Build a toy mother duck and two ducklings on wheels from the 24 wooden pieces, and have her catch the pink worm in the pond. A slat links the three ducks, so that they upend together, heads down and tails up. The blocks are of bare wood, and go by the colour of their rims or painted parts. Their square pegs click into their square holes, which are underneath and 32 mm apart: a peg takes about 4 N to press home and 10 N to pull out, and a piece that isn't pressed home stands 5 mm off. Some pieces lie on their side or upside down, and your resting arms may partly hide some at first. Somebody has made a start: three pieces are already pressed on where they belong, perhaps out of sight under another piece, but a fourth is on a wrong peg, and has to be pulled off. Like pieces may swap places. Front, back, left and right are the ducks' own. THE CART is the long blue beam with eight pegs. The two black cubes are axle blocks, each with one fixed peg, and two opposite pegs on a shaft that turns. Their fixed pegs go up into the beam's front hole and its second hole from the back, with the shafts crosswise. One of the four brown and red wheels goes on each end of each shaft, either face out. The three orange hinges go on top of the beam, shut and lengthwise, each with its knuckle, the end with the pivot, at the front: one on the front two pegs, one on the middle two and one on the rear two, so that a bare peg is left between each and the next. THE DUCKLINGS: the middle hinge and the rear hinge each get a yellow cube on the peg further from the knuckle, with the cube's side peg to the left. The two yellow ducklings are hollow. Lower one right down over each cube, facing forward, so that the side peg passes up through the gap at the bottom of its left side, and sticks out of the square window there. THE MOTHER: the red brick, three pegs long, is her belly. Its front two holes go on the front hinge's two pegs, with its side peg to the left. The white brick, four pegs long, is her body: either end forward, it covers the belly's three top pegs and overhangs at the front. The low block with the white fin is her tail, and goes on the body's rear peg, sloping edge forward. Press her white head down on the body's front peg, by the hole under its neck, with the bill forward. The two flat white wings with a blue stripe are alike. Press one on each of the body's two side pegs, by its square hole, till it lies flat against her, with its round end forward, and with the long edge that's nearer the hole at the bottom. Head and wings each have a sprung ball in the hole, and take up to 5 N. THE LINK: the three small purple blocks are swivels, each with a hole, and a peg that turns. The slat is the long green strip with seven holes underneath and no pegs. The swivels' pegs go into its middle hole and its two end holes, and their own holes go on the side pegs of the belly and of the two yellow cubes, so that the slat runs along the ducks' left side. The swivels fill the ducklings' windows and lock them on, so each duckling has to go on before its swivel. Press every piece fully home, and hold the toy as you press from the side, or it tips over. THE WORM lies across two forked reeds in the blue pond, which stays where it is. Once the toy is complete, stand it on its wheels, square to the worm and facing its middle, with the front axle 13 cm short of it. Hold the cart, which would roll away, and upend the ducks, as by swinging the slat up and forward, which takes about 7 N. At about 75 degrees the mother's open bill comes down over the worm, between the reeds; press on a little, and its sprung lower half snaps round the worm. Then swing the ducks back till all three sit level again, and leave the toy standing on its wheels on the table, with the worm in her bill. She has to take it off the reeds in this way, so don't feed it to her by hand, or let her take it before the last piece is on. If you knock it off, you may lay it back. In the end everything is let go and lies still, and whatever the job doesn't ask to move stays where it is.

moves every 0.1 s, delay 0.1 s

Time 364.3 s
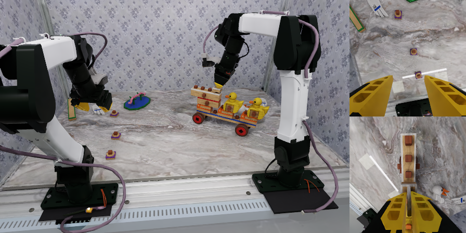C530 R543586452478597511551502586005 L430591414505593537599499488060

R503509496497500498495
R503510495497500498495
R504512494496500497495
R505515493496500497495
R506517492495500496495
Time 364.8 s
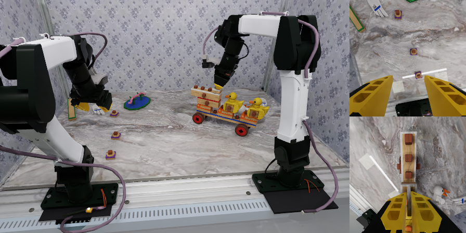C530 R542587453478597511551502586005 L430591414505593537599499488060

R507518491494500496495
R507517490493500495495
R508517489493500495495
R507517489493500495495
R508517490493500495495
R508517490493500495495
R508517490493500495495
R507517489493500495495
R507518489493500495495
R505511493495500497495
R503505497498500498495
R502503498499500499495
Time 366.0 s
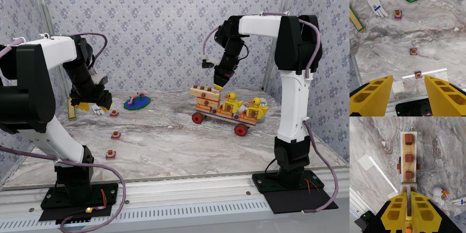C530 R542587453477597513551501586005 L430591414505593537599499488060

R500500500500500500495
R501501500
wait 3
R501501499500500499529 L497496510500498500500
R501501499500500499529 L494492520499496499500
R501501499500500499520 L490489538498492499508
L486491549496489499508
R506490497500502499500 L481497556495486499512
R510479495500503500500 L477500559496484499508
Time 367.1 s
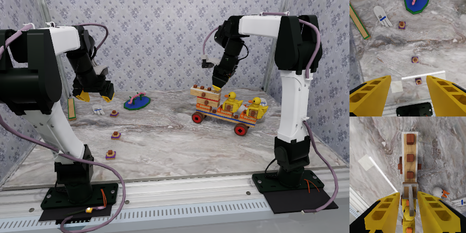C530 R542587453477596513551501586033 L429586427504593536600498493069

R528472484501513500520 L475506560496484499500
R545465474503523502520 L474511560496484499500
R558467459505533503517 L473518559496484500500
R562471448507538504507 L472524558496484500500
R556485447508539505500 L471531555496483500500
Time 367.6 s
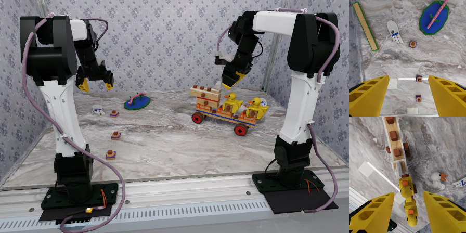C530 R556582446482596519570499572058 L421588452499595532599497510075

R551497451508540506500 L470535554496483500500
R538510464508535506500 L470541550496483500500
R528515475509530506500 L469545548496484500500
R514517491509519505500 L470550542496485500500
R506517502509511503500 L470552538496485501500
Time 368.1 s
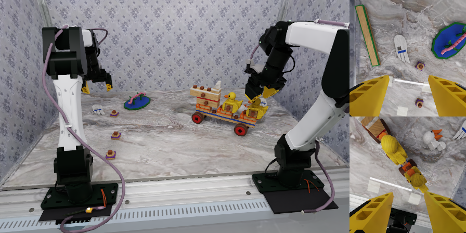C530 R574588425489595528594500534059 L411600474495596529596497527075

R500505509509504502500 L474549528496487501500
R499495511509502502500 L477545523496488501500
R498487511510501502500 L482540514497491501500
R498487508508500502500 L485537510497493501500
R499488505507500501500 L489529503497495500500
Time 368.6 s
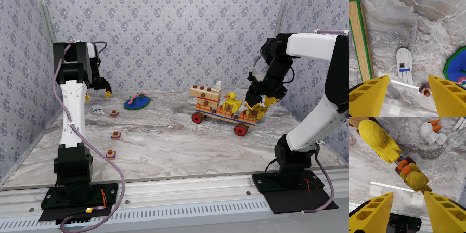C530 R575594425490595531596501528059 L405614485491596526592498539075

R499489504506500501500 L490523501497497500500
R499490503506500501500 L491518501498497501500
R499493503504500501500 L492516500498498501500
R499495502 L493516500498498501500
R499498502 L493516499497498501500
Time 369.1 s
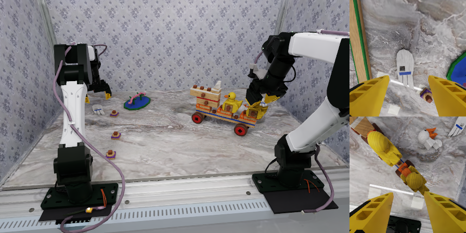C530 R575592426490593536596500528059 L404616486491596526592498540075

R499498502 L493516498497498500500
R500498502 L495513498498498500500
R500498501 L497505499
R500498501
R500498501
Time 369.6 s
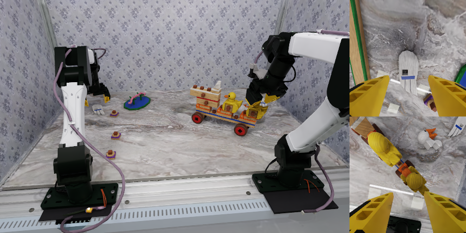C530 R575591426490593536596500528059 L402621486490597524591499542075

R500498501 L502500498
R500498501 L502500498
L502500498
L502500498
L502500498
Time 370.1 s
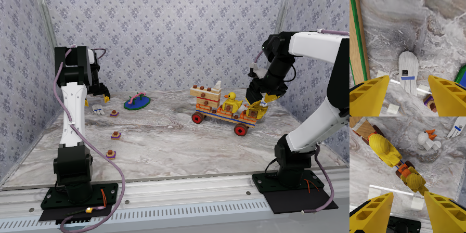C530 R575591426490593536596500528059 L402621486490597524591499543075

L502499498
L502498499
L501496500
L501496501
L501496501
L501496501
L500496501
L500496501
L500496501
L500502503
L499509504
L499515506
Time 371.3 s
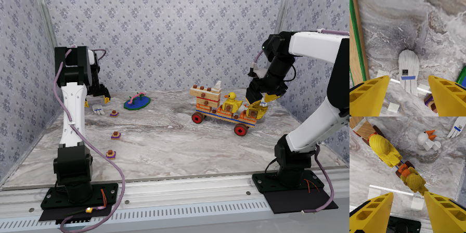C530 R575591426490593537596500528059 L402622486490597523590499543075

L498521507
L499525506
L499529504
L500529501496501499500
L500529499496501499500
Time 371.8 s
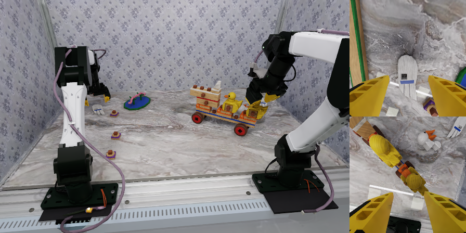C530 R575591426490593537596500528059 L401621488489596527591498542075

L500526499496501499500
L501523499496501499500
L501523499496501499500
L501523499496501499500
L500519499497501499500
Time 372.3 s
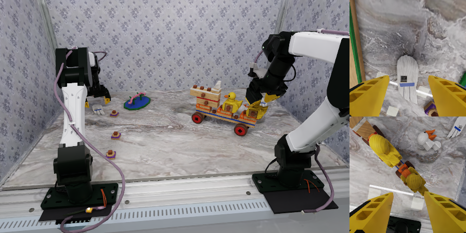C530 R575591426490593536596500528059 L401624488489596526591499542075

L500510500
L501501502
L500498502
L501498501
hold
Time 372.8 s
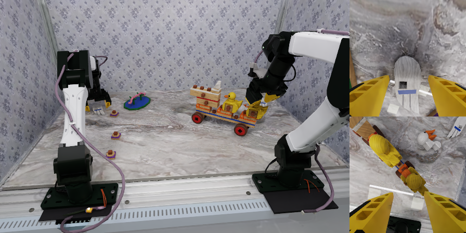C530 R575591426490593536596500528059 L401629488490597523591499542075

hold
hold
hold
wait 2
L500499499500500500460
L500499500500500500460
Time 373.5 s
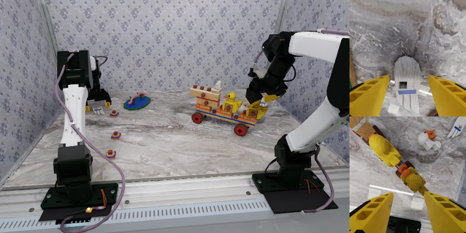C530 R575591426490593536596500528059 L401629488490597523591499542075

L500499500500500500460
L500499499500499500460
L500499499500499500460
L500499499500500500460
hold
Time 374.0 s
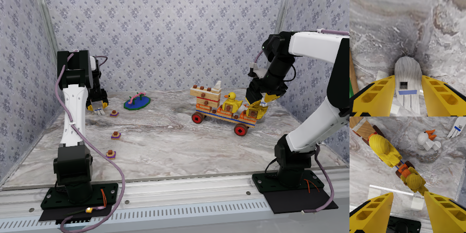C530 R575591426490593536596500528059 L401629488490597523591500542047

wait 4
R495486506497501503500 L500483501
R490472511495501505500 L500468502501500501490
R477457527490503513500 L499441508509500502490
R464454535485503521500 L498419512516500503490
R451468544478505529463 L498401512522500505490
R443484546473506533463 L498386513528500506490
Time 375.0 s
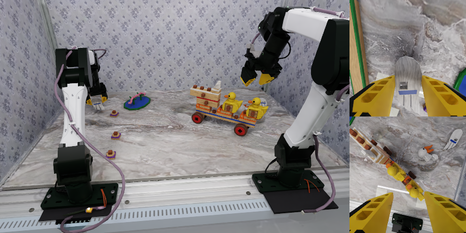C530 R571577438484593533597508525059 L401621489489596527591499542047

R440505545468508535460 L502383511531499506490
R438517545466510536477 L505390510532499506490
R443538535462510530492 L521403513533498504490
R448552526460510525500 L536411517534497503490
R457560507462508517500 L558422520535496499490
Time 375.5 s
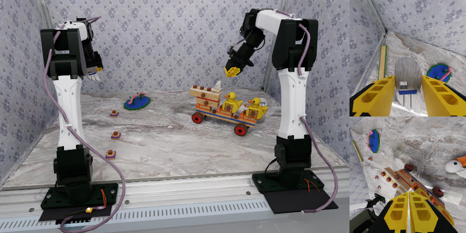C530 R551582467451587506587549501000 L404579491483579559591490539047

R465561494465507511500 L570426522537495495490
R470539478474504507500 L575435518536493490490
R472521470482503506500 L575439515536491485490
R478509473488501505500 L574444509535491481490
R484499483494501505500 L575447504534491478490
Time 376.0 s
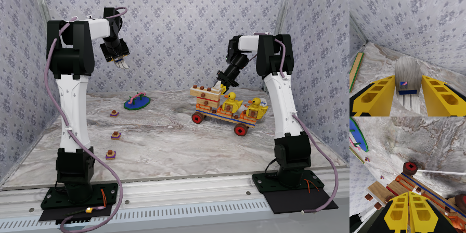C530 R542601467444581482582553478000 L433566495489560579591474533047

R489488494500501505500 L575450497532491474490
R492487495501501505500 L576450492531492471490
R492487494501500505500 L575453484529493468490
R492487493501500505500 L573455479528493466490
R493489494500500504500 L570458472526494463490
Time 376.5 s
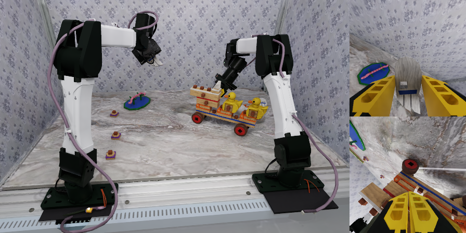C530 R539603464442579479581552474000 L473562490502540592579443523047

R495494495 L568459467524495461490
R496499497 L563463460522496459490
R498502497 L560465456520496456490
R500502498 L555472451518497454490
R501502499 L552477448516498453490
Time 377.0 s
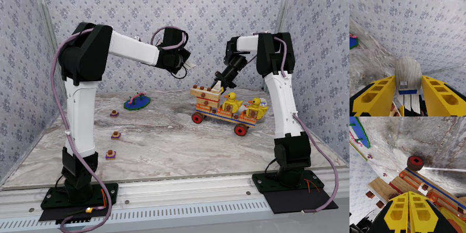C530 R538600463440577479579555475000 L505564473516523596553416511047

L543490448513499453490
L537500449512499453490
L521522465510497461490
L509542481508496470490
L498553495505495479490
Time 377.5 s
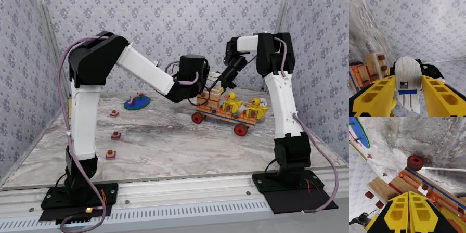C530 R538601463440577479579555474000 L523571451528507596517402503047

L491551500505495485490
L495527507506496486490
L500510513507497486490
L501496512506497488490
L500490511505497489490
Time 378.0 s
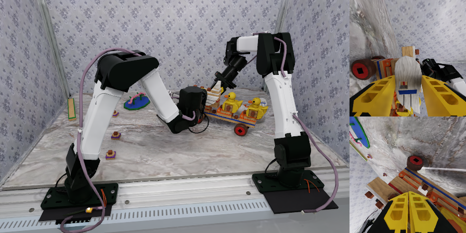C530 R538601463440577479579555474000 L523596450526505596508400503047

L500485509505498490490
L501486509504498491490
L501488508504498493490
L501489508503498493490
L501491507503498495490
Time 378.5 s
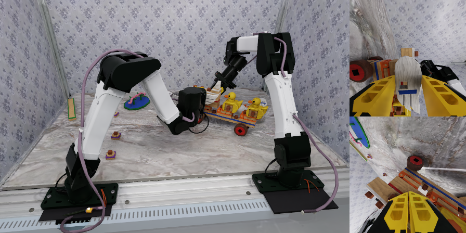C530 R538601463440577479579555474000 L523595450526502597504400501047

L500495504502499497490
L499499502
hold
hold
hold
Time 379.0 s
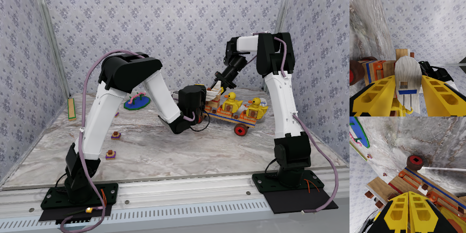C530 R538601463440577479579555474000 L523593452525498597499400498047

L500502500
hold
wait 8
R498501497500499500500 L501501503
R496501495 L501501505499500500490
R496501495 L501501505
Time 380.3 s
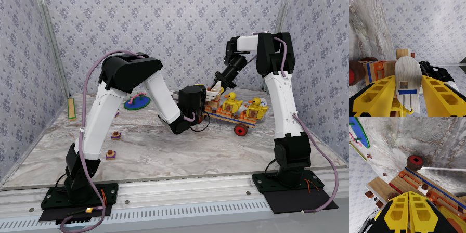C530 R538600463440577479579555474000 L523593452525498597499400498047

R496501495 L501501503
R497501495 L501503501
R497501496 L502504501
R497501496 L501504501
R497500497 L501504501
